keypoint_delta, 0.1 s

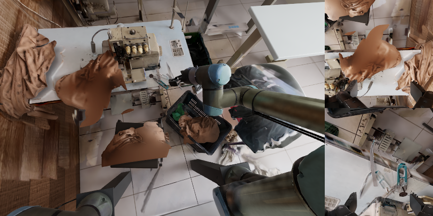R 121 617 383, -37 81 45, -77 0 -63, 88. L -366 266 89, -7 87 49, -99 0 -15, 88. Camera 702, 7 95 30, 100 -8 0

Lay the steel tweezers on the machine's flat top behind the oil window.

R533506499488501498499501486
